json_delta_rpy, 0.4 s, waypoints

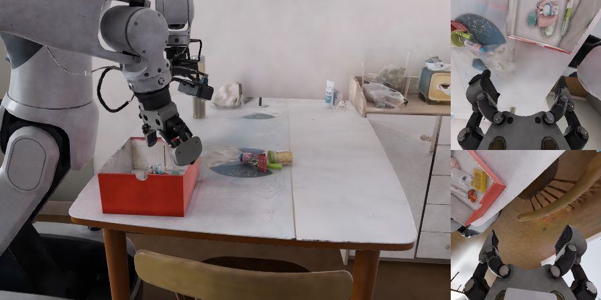R 373 -366 203, 17 20 -97, 76 -64 0, 119. L 289 69 201, 5 -16 -99, -96 -29 0, 116. Camera 562 -1132 512, -11 93 -36, 99 11 0

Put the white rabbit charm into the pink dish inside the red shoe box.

{"right": {"position": {"x": -0.2, "y": 0.0, "z": -0.2}, "rotation": {"roll": 0.0, "pitch": 0.1, "yaw": 0.0}, "grip": 1.00}, "left": {"position": {"x": 2.9, "y": 9.4, "z": 4.2}, "rotation": {"roll": -0.1, "pitch": -0.2, "yaw": -0.1}, "grip": 1.00}}
